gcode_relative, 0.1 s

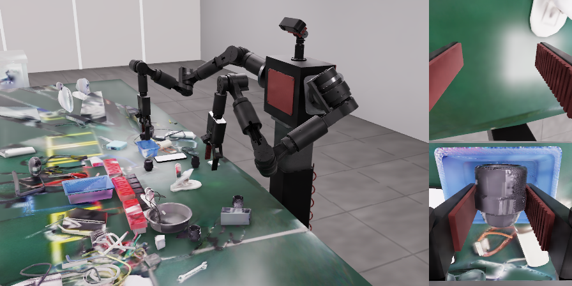R 537 -469 98, 0 1 -100, 10 -100 -1, 42. L 388 128 160, 4 -25 -97, 3 -97 25, 67. Camera 931 1679 846, -32 -88 -34, -94 34 0

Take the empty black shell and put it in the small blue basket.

T1 G91 G1 X0.0 Y0.0 Z0.0 A0.0 B0.0 C0.0 S24.3
T2 G91 G1 X-19.2 Y31.6 Z-18.7 A3.9 B0.5 C-0.5 S67.9
